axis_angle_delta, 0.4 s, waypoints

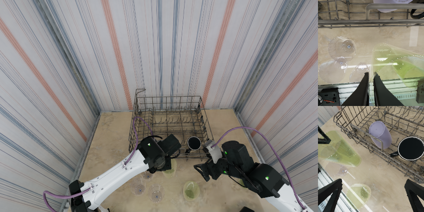R 208 -132 264, 48 54 -69, 62 -76 -16, 91. L 212 56 225, 24 -7 -97, 1 -100 7, 6. Camera -57 44 898, 70 2 -72, -1 -100 -3

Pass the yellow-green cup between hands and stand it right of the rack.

right position: -3.6 1.8 0.9; rotation: 0.23 -0.69 0.69 24.9; gripper: 9.1
left position: -2.1 -1.8 5.7; rotation: -0.30 -0.24 -0.92 24.0; gripper: 0.0
